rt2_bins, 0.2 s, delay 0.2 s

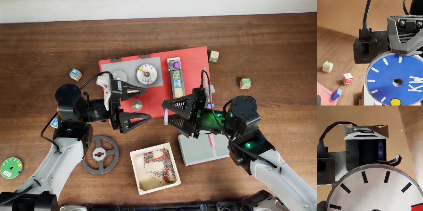R 258 -2 252, 28 95 -10, -27 -2 -96, 67. L 282 57 256, 12 -99 -1, -95 -11 30, 85. Camera 34 36 895, 36 -2 -93, -4 -100 1

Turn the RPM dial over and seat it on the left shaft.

0 128 128 129 129 128 128 187 125 126 127 127 124 124 33
